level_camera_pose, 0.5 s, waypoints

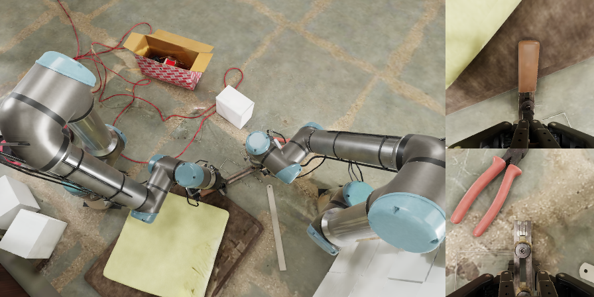R 166 1080 365, 16 98 8, 46 0 -89, 27. L 15 1061 287, 36 91 19, -46 0 89, 0. Camera 1099, 1 93 38, 100 -1 0
R541770341516598508546500411027 L504765322536591519454500589000

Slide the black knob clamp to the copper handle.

R541770341516598508546500411000 L502765321536591519454500589000
